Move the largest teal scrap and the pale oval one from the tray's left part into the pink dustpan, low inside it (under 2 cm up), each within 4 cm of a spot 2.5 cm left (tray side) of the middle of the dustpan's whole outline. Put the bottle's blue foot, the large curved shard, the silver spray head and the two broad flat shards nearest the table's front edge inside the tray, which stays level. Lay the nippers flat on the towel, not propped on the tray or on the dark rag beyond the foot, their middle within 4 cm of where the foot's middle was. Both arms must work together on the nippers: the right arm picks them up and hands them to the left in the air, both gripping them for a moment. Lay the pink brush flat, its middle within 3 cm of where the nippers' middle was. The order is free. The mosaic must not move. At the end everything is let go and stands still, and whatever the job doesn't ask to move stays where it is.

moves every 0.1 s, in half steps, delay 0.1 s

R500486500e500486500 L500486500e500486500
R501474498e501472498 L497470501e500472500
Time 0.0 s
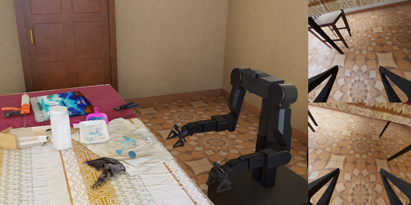C520 R523759768418553476463485592099e630736818 L575762639427554458460517590099e685736679

R501460498e500460500 L497458501e500458500
R501448498e500448500 L499446502e500446500
R501440498e500438500 L499438502e500438500
R501432498e500430500 L499430502e500430500
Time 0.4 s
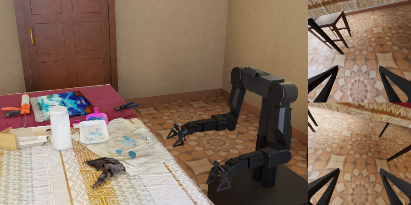C520 R523757768418552476463485592099e630735818 L575760639427554458460517590099e685734679

R501424498e500422500 L497422501e500422500
R499414497e501416498 L495412502e500414500
R498412499e501408498 L496410500e500406500
R496412499e501398498 L496408499e500398500
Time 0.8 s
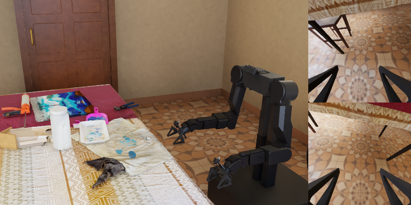C520 R523752768419554476463485592099e630731818 L575755639428555458460516590099e685731679

R496412500e501392498 L496410499e499392502
R496410499e501384496 L496410499e498384506
R494408498e502376494 L496410500e499378508
R495408496e504370491 L496410500e498370510
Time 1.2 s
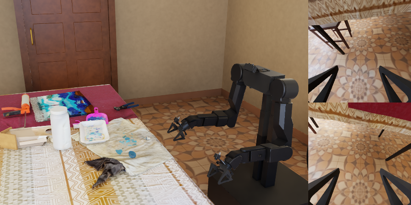C520 R523746769419554476464485592099e629728819 L575748639428555458460516590099e685728678

R493422495e506376490 L496424500e497376512
R493434495e507382488 L496438500e499384514
R494432498e507376488 L496434499e499376514
R496440499e507382488 L498442499e499382514
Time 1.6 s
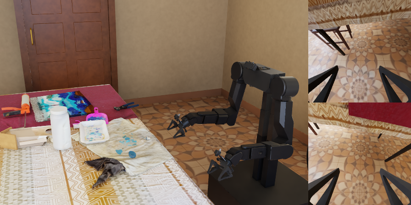C520 R523741768419553476464485592099e629725820 L575743639427554458460516590099e685725678

R495430496e507374488 L498432499e499374514
R494438498e507380488 L498440499e499380514
R495428496e507372488 L496430500e499372514
R494434498e507378488 L497436501e498378516
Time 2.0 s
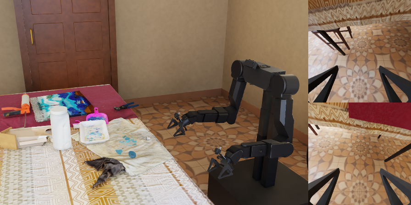C520 R523738768419554476464485592099e629722820 L575740639428555458459516590099e685721678

R494440498e507384488 L496442500e498384516
R494432498e508376486 L496434499e498376516
R496440500e508382486 L498442499e498382516
R494430500e508374486 L498432499e498374516
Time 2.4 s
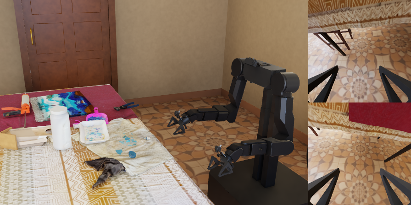C520 R523735768419553476463485592099e629719820 L575737639428554458460516590099e685719678

R494438498e507380488 L498440499e498380516
R494428498e508372486 L496430499e498372516
R494434498e508378486 L498438499e498378516
R494440498e508384486 L496442499e498384516
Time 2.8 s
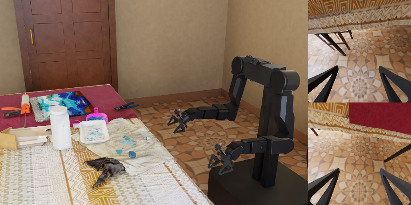C520 R523732768419554476463485592099e629716820 L575734639428555458460516590099e685716678

R494432500e508376486 L496434499e498376516
R496440500e508382486 L498442499e498382516
R494432498e508374486 L498432499e498374516
R494438498e508380486 L498440499e498380516
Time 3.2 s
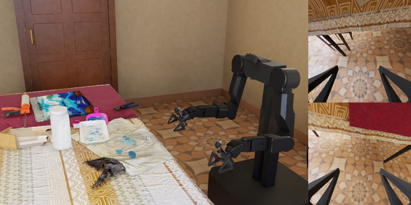C520 R523729768419553476463485592099e629713820 L575731639428555458460516590099e685713678

R494428498e508372486 L496430499e498372516
R494436500e508378486 L498436499e498378516
R494440498e508384486 L496442499e498384516
R494432500e508376486 L496434499e498376516
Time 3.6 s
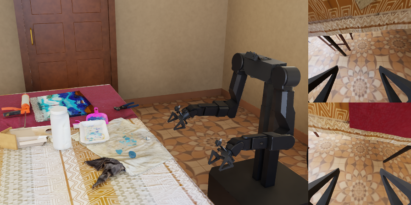C520 R523726768419553476463485592099e629710820 L575728639428555458460516590099e685710678

R496440499e508382486 L498442499e498382516
R494432498e508374486 L498434499e498374516
R494438498e508380486 L498440499e498380516
R494430498e508372486 L496430499e498372516
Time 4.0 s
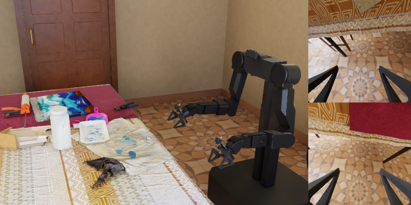C520 R523722768419553476463485592099e629707820 L575725639428555458460516590099e685706678

R494436500e508378486 L498438499e498378516
R494440498e508384486 L496442499e498384516
R494434500e508376486 L496434499e498376516
R496440499e508382486 L498442499e498382516
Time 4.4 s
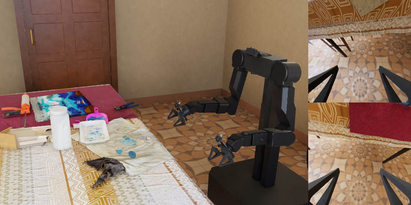C520 R523719768419553476463485592099e629704820 L575722639427554458460516590099e685703678

R494432500e508374486 L498434499e498374516
R496438499e508380486 L498440499e498380516
R494428498e508372486 L496430499e498372516
R494436500e508378486 L498438499e498378516
